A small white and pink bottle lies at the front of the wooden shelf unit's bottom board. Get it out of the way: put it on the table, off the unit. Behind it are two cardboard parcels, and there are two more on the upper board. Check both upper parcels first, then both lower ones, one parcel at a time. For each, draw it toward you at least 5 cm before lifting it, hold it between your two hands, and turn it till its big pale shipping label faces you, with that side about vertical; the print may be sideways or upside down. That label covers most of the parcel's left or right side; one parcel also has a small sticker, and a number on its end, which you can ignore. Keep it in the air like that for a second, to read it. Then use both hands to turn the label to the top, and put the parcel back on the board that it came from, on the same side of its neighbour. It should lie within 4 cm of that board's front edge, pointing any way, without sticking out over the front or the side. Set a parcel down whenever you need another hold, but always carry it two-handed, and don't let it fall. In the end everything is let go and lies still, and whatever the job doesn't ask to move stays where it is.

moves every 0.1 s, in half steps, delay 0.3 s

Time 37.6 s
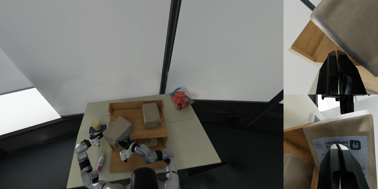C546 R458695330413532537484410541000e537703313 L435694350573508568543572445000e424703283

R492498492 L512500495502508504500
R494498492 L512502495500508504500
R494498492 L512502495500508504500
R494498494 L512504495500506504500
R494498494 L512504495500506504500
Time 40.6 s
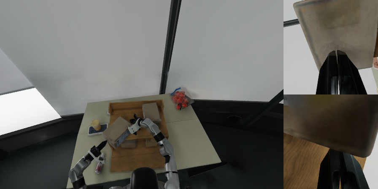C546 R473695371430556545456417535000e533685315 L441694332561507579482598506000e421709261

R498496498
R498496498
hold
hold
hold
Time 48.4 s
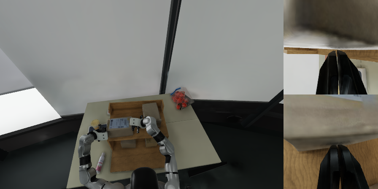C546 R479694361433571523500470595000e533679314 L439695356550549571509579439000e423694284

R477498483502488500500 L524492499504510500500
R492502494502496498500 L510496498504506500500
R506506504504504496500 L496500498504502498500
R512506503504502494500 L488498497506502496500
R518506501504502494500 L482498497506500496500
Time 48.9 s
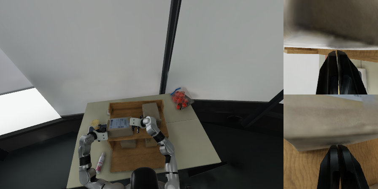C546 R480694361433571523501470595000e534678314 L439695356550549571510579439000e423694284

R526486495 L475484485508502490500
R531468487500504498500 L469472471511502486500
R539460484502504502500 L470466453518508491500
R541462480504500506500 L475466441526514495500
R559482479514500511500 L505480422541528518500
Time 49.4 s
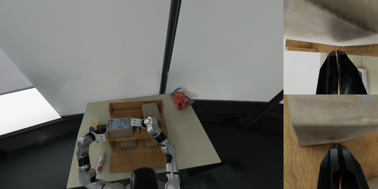C546 R483691360435571526501467594000e538679313 L435695354554544572513580442000e422695281

R571504477523500515500 L532492407556536539500
R585508476533502517500 L599498424556542555500
R585496472539500520500 L652494453553542560500
R591488478547500520500 L701494487538532550500
R593488482553498518500 L716500508526516537500
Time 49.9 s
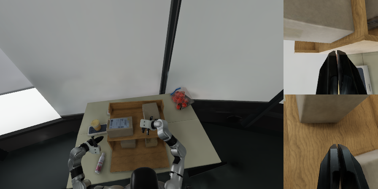C546 R500690357431563536508457590000e554684308 L437698337561536570491591461000e419694271

R594482492557498515500 L703500519507504516500e511432563
R594476500562498511500 L679508522490494500500e526504627
R584474512554496502500 L626522542473476485500
R577478521546496496500 L590540556463466486500
R565486527532496491500 L539520572474452491500
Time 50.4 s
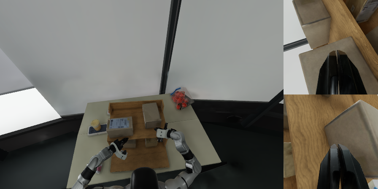C546 R521693354425540553515433573000e572698295 L484690336567533567465593489000e422689274

R557502527523494489500 L519502575487448487500
R549508526517494489500 L507494572493448486500
R545512524513494489500 L507486568497452484500
R529516515504498490500 L498488548501468488500
R518516507 L489490528504482494500
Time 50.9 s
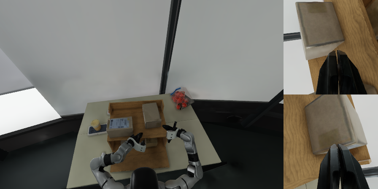C546 R534688359423528558509416553000e573702291 L501693347554540574482592465000e435693300

R506516500 L487488513506490498500
R506512500 L494484510506494498500
R506510500 L496484508506496498500
R506510500 L498484506508498498500
R504510500 L500484504506498498500
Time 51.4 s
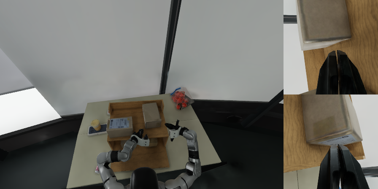C546 R537688361423528558506414550000e572702294 L501694352545540580490591460000e441692305

R502506500 L500488504
L500494502
hold
hold
hold
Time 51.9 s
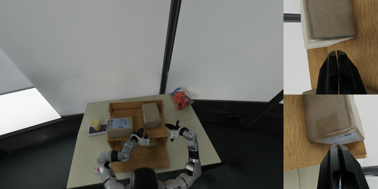C546 R538690361424530558505414551000e572702294 L501692353545537581491592463000e442691306

hold
R497500518504500500500 L499502518498492500500
R494502534506500498500 L500504536494482500500
R490506556510502494500 L497508560484466491500
R487514567512504493500 L493512576475454483500
R487514557512506493500 L489510570471456481500
R490518540510506494500 L485508557473464483500
R481510517508502496500 L500508534477484487500
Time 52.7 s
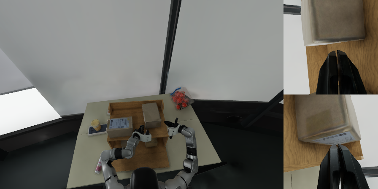C546 R536689367425527560505411546000e569701298 L503691360537540584500591458000e447690308

R466502504506496498500 L517504517483498487500
R456492494508490498500 L534500498484514491500
R454492490510488500500 L545498484484524493500
R475494479508488500500 L543496476486530495500
R488496463508488498500 L547496468488534495500
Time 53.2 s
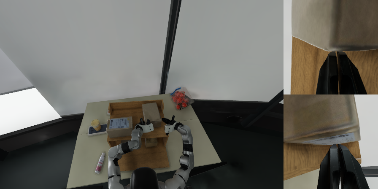C546 R532691374427525563502408540000e565701302 L504693369528552581519580443000e457687311

R501496442506486496500 L554494458486544495500
R507494428506484496500 L560494453484550495500
R508490410508484496500 L560494451480558493500
R511484396508484498500 L560494451476562491500
R491478383510482500500 L556494458475562487500
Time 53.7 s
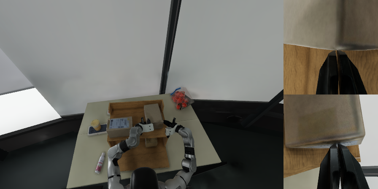C546 R536693367427526563500408538000e570704295 L508693366544559568511571431000e457687311

R475474381510480502500 L554492466471558483500
R457468398512480505500 L547492476475548483500
R446466413514478505500 L543492480479538483500
R445466437514482505500 L537494482485528487500
R452472452510486506500 L535494482486524491500
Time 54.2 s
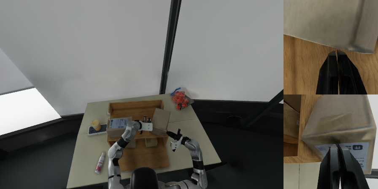C546 R538695346424529558495408539000e578706280 L514693362566564540494557418000e458686311

R471476475508492508500 L531494479492520496500
R488480489506498508500 L527496475496516498500
R498484500504502508500 L523496475498514498500
R500486502502502508500 L523494475500514500500
R502488504502502508500 L523496477500514500500
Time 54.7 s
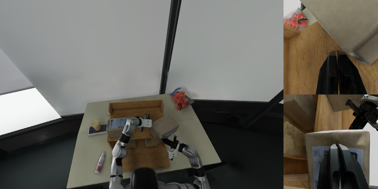C546 R529692334418527550489406533000e579707273 L517692363574561527490550414000e464683311

R502488504502502508500 L521496477498514500500
R502488504502502506500 L523496477500512500500
R502490504502502506500 L523494477500512500500
R502490504502502506500 L523494477500512500500
R502490504502502506500 L521496477500514500500
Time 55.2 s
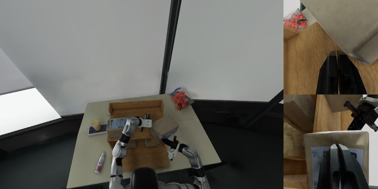C546 R529692334418527550490406533000e579707273 L517693363575561526490549413000e464683311

R502490504502502506500 L521496477500514500500
R500494502502500504500 L508498490500502500500
R500500500502498500500 L496502506500492502500
R504500492 L494500510498490502500
R513500485504498500500 L491500516496492502500
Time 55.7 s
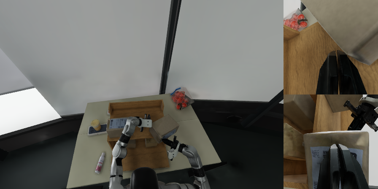C546 R529692334418527550490406533000e579707273 L517693363574561527491549414000e464683311

R532496495502504498500 L484490509510498508500
R544490508502506498500 L476486501523502517500
R571486529500514496500 L467478486543506530500
R586482540500518496500 L467476479554506536500
R604480553502524496500 L476480461567506535500
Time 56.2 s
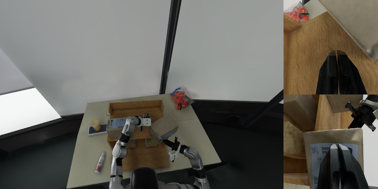C546 R531692333418527551488406531000e579707272 L514692365571562532495550413000e463683311

R613482561502526498500 L486486445575508529500
R609494565500530500500 L497496436577514515500
R603506565498532500500 L507502434578520503500
R580512554498528500500 L510502446564520495500
R560512545498524500500 L512490456554518492500
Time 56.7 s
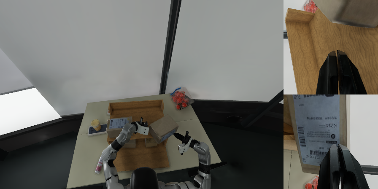C546 R553686345429527565491405529000e579702279 L505690359558554562477583449000e446689307

R530518545502516502500 L520492465546516492500
R508520552508512504500 L521500467544512492500
R485530567518508507500 L536508462556512491500
R474538581526508507500 L546514456571510489500
R469538569526500507500 L550510458566508491500
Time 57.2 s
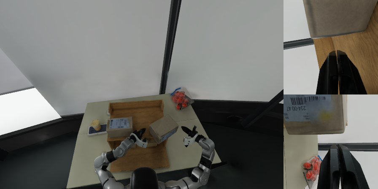C546 R564686355440524576497404528000e577700286 L506692351566526571478596485000e437699301

R472534549520496507500 L548504460558506493500
R483524523510494502500 L529500475534504496500
R490518508 L511504488514502499500
R494510500 L502504496
R496500500 L502506496
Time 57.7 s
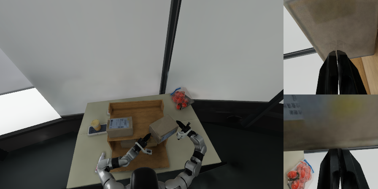C546 R559692369440505580505401509000e571703295 L516694343570488570485594531000e438710299

R494500500 L502506496
R496500500 L502506496
R496498500 L502504496
L502502496
hold
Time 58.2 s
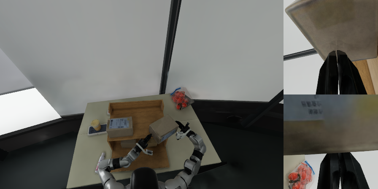C546 R559693369440506580504401510000e570702296 L516695343570487570485593533000e439711299

hold
hold
hold
hold
hold
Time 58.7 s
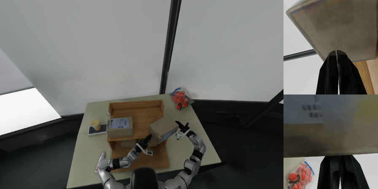C546 R558693369439506579503401510000e570702296 L516695342571487570485593533000e440711299

hold
R480500491504492498500 L518500503502500500500
R461500482508484494500 L536500504506500500500
R461496484512484495500 L530500501510500502500
R468492489516488497500 L516502499510500504500
R462494488518486495500 L519502487508506506500
R459496486518484493500 L521504485506506506500
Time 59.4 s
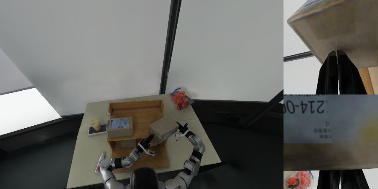C546 R556694368437505577502400508000e570703296 L519695343570485570486593533000e442712300

R455498474516480491500 L511506486506504500500
R452500460515476487500 L500506492508500496500
R446498444515470483500 L488504495511496488500
R441494433515466481500 L480500499511492484500
R439474427517462483500 L478480499513490481500
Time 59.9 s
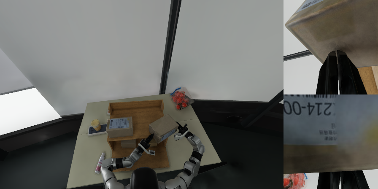C546 R555693368437499578502400500000e570705295 L518695343568482571485591538000e443713300

R441452427517460485500 L480460497515492477500
R445442431516462491500 L488444501515494477500
R445446435512462493500 L490438508513496477500
R452458446510466494500 L502450508511500484500
R460468454508472496500 L514460503508506490500
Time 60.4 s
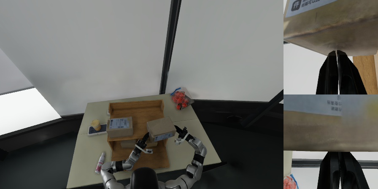C546 R549688357426501567493400493000e573705290 L509691347552466578495590543000e443717297

R464482464508476496500 L518466497510506496500
R467494471508480494500 L518468491512508499500
R475504481506486492500 L531482481508512502500
R479504481506488492500 L535486478508516504500
R479504483506488492500 L537488478506516504500
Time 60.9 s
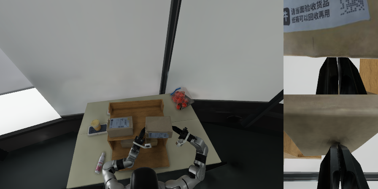C546 R545681351419498559495401491000e575701289 L504685352543460581500590544000e444717298

R479504483506488492500 L537488478506516504500
R481504483506488494500 L537490478506516504500
R481504483506490494500 L537488476506516504500
R481502483506490494500 L537488476506516504500
R481502483506490494500 L537488476506516504500
R481500485506488494500 L537488476508516504500
R481502485506488494500 L539488476508516504500
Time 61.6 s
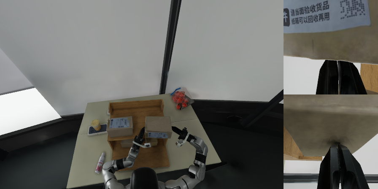C546 R545681351418499558495401491000e575701289 L504685352542459581500589545000e444717298

R481502485506490494500 L539488476508516504500
R481502483506490494500 L539490476508516504500
R481502483506490494500 L539488476508516504500
R481502485508490492500 L539488476506516504500
R481502485508490492500 L539490476506516504500
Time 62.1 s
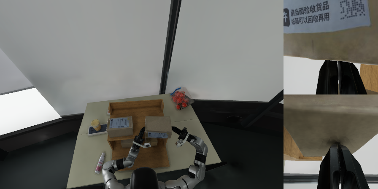C546 R545681351418499558495400491000e575701289 L504685352541459581500589545000e444717298

R478502491492490498500 L535490480492516506500
R474498497476488503500 L533492481476516505500
R468496503454488506500 L527494485452518504500
R464496506440490509500 L523496487438518505500
R460506506422494509500 L519500485422520505500
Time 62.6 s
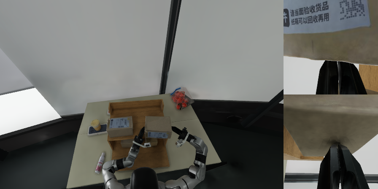C546 R544682352418503558495400499000e575699289 L503685353541466584500593537000e444715300

R456512506410496506500 L517506483410520504500
R456522502412500502500 L515516479412520500500
R456532500418504498500 L511526476420518498500
R462534496434504495500 L515532477436516497500
R466528496448502496500 L515526477450516498500
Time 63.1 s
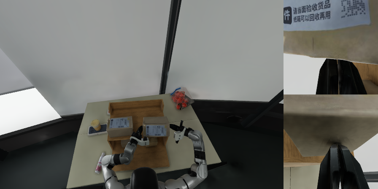C546 R540683356420532551502417556000e576692290 L500685354543519588504597477000e445704305

R478526501474502491500 L516526491472508503500
R486522509495500486500 L514524503490502508500
R487522523503500478500 L511530519503490514500
R488530536501502474500 L511534533509482518500
R486532533495504480500 L513534531507482516500
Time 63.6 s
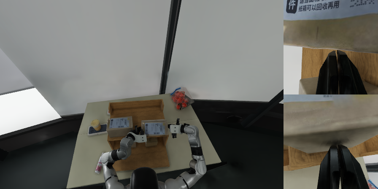C546 R538688358427551546506438578000e573687294 L498687354545540580508587451000e446698307

R487532525491502486500 L515532525505484514500
R487522511492498494500 L518524511502494510500
R488512501496496496500 L518518501498502508500
R486504495498492498500 L520514493496508506500
R484500495500492500500 L520510493498508506500
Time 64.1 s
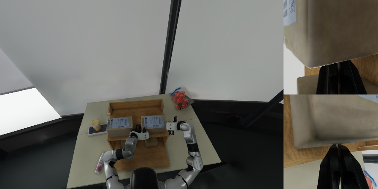C546 R538693365437560549504439579000e570686298 L496692361527537589509591460000e449697308

R484496497502492500500 L518506493500508504500
R486494497502492500500 L518506493500506504500
R486496497502492500500 L518504493498506504500
R486494497502492500500 L518506493498506504500
R486494497502494500500 L518506493498508504500
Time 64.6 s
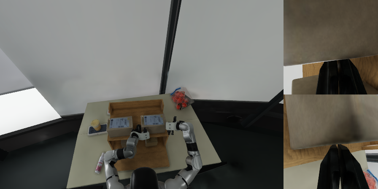C546 R538695365438562548503440580000e570687298 L496693361527538588508591458000e449698308

R486494497502494500500 L516506495498508504500
R486494497502494500500 L518504495498508504500
R496498498502496502500 L510502496506502504500
R506500500504500502500 L500498500512498505500
R512498501506500502500 L492498498516496507500
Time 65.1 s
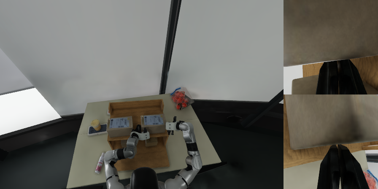C546 R538695365438562548503440580000e570687298 L496693361527538588508591458000e449698308

R518494501506500504500 L486500497516496509500
R528472493510504504500 L485486477512502507500
R537454484510506504500 L486468459510508502500
R535454470512498509500 L491470444500518502500
R528464463513490513500 L491474442496522500500
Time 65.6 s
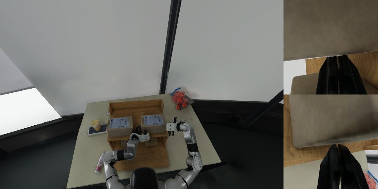C546 R540695364437560549503439579000e571688297 L495694360525533591504594465000e447698307

R521502443523470519500 L489508443478536501500
R511528424533452525500 L488540445464548504500
R460544412539438520500 L471562437466558498500
R418538410546436510500 L455568426476562491500
R363564428531452485500e511510470 L433576441497536486500
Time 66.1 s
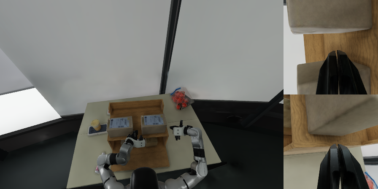C546 R546698353425550542499435576000e576690290 L491696347541545579495588453000e437702298

R336588449518472465500e504498490 L422572464517510485500
R347606467504500454500 L418570490525486489500
R375604482498520456500 L422562507528478495500
R406590496502530466500 L427556515524474501500
R422582501503532474500 L429564515518472503500
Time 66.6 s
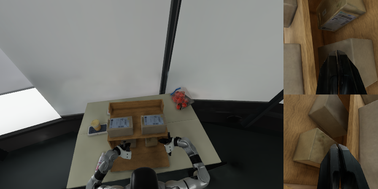C546 R518715337418552524470426561000e577697286 L475720335559548565494583444000e427718272

R433582515501530480500 L431566513514472503500
R437580529497526482500 L431572511510472502500
R450570538497524484500 L441562511506478502500
R464562540497522486500 L452554510504482502500
R486534533500516492500 L476536503502490502500
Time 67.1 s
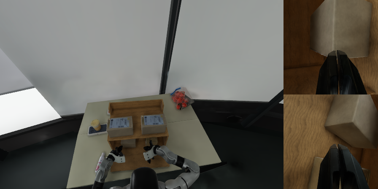C546 R495733335433566533468434568000e569705296 L458734339541539583506589455000e430724256

R501512526504510496500 L492522498
R507494522508506498500 L504508496
R503492518508504498500 L504506494
R503490518508504498500 L504506494
R501488516508504500500 L506504494
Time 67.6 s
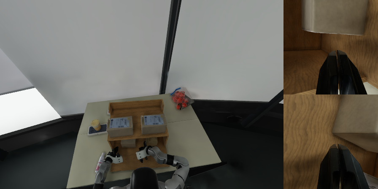C546 R490742338440572534470440574000e560711302 L452741341533537587508591459000e432725254

R499490512506502500500 L506502496
R500492508 L504502498
R500496504
hold
hold
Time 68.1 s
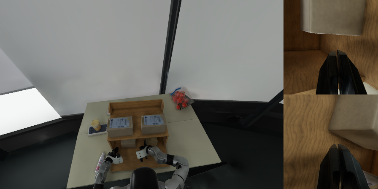C546 R490741340441571538471438572000e559711302 L452741340533537587508591458000e432725254

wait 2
R491506528498508498500 L495506528508492500500
R484512555498516494500 L492510556516484501500
R481518573496524490500 L491516576520478503500
R489524578495528488500 L491522578516476505500
R486520551494518494500 L508518550508494498500
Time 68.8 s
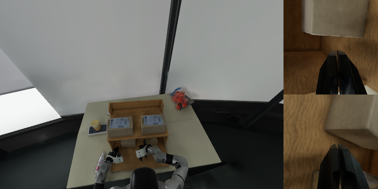C546 R487741344442571540473437573000e556711304 L452741345531532590511592463000e433727256

R483514525496508498500 L525512519500512492500
R468500495498494506500 L544502498499530486500
R455488480499484512500 L554492494501536480500
R465488474499482514500 L547492480501532482500
R473490469497480514500 L544492466499526486500
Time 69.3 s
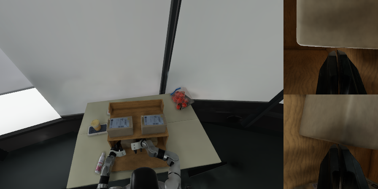C546 R483744354450574544479440578000e546711309 L454744354530526592515594469000e436730264

R480492459495478514500 L542490450499522488500
R480492453495476516500 L545490440496524490500
R484492447493474520500 L547484426496526490500
R486492445491472522500 L552480416496530490500
R487490441487466525500 L558476407498534494500
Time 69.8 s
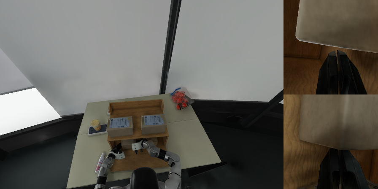C546 R485744352444572541479440577000e549712307 L457745347542526587520591463000e433727261

R487490439483464527500 L562474403498536496500
R489490439481462529500 L570474401498538498500
R491492444479462527500 L574474401496538500500e500478450
R489492443479462525500 L576474409496538500500e502480460
R487492443479462523500 L572476419496536500500
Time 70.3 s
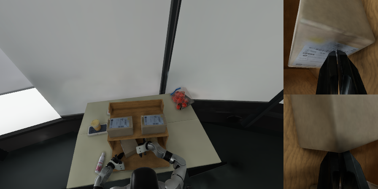C546 R487744345431568527475443578000e556713303 L464746329556532577515587453000e431723250

R485492443479464521500 L563478435496532500500
R482492445481468519500 L558478447496526498500
R482494449483472515500 L550482458498520498500
R482494451485474513500 L544484466498516496500
R482494459487480511500 L527486483500510496500
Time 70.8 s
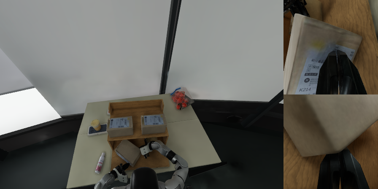C546 R488744337420560502464450579000e559714301 L478744308572540556498582443000e431718241

R483494467492484510500 L514488497502504496500
R485494471494488508500 L508490502
R485494473494490506500 L506490504504498494500
R485494473494490506500 L506488506504498494500
R485494473494490506500 L504490506504498494500
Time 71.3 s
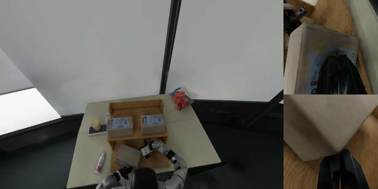C546 R488744335418557494461452578000e558714301 L483744303576542549493581442000e430717240

R485494473494490506500 L504488506504498494500
R485494473494490506500 L504490506502498494500
R493498488500496504500 L502494500498504496500
R500500500506502502500 L498500494492510496500
R502500508508504502500 L495500486492512494500
R505500514508506502500 L493500478490512492500
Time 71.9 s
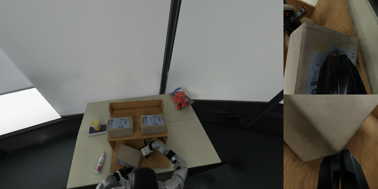C546 R488744335418557494461452579000e558714301 L483744303577542548492581441000e430716241

R520498511512508507500 L469496487494504498500
R534500508516512509500 L444494501498494502500
R544496494523516515500 L403490524506484506500
R545488482531518519500 L376486539510480510500
R539486468535518520500 L360486550515476513500
